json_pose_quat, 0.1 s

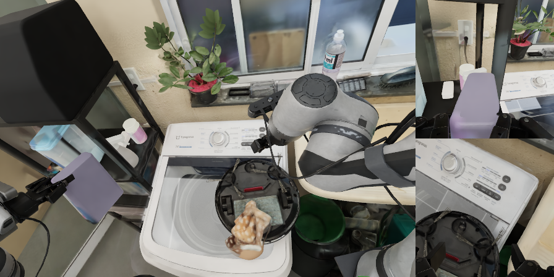R 389 -156 409, 40 8 -91, 19 -98 0, 88. L 437 530 478, 78 -52 -35, -53 -85 6, 50. Camera -18 -19 998, 65 8 -76, -16 -96 -23
{"right": {"position": [0.389, -0.156, 0.409], "rotation": [0.021, -0.974, -0.093, -0.206], "gripper": 0.088}, "left": {"position": [0.437, 0.530, 0.478], "rotation": [0.182, 0.795, -0.209, 0.540], "gripper": 0.050}}

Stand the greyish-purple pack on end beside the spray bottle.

{"left": {"position": [0.489, 0.560, 0.483], "rotation": [0.154, 0.803, -0.183, 0.546], "gripper": 0.009}}
